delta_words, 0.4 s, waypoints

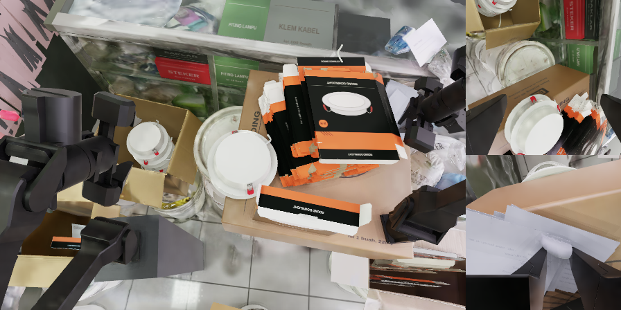R 420 664 334, -20 98 7, -37 -1 -93, 16. L -199 490 214, 22 79 57, 29 -61 74, 86. Camera 684, -2 93 36, 100 2 0

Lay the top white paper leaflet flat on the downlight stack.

R right 5 up 3 tipaway 0 close 16 L right 0 open 1
